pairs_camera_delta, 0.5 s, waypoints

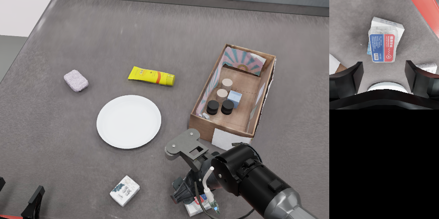R 67 165 646, -21 33 92, -80 48 -35, 76. L -312 164 597, 20 -74 64, -98 -20 7, 86. Camera 704, 0 -59 -81

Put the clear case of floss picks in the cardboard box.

R: position x=-1 y=+20 z=+26 rotation rx=-0.2 ry=+0.0 rz=+0.1 grip=+1 | L: position x=+0 y=+0 z=+0 rotation rx=+0.0 ry=+0.1 rz=+0.0
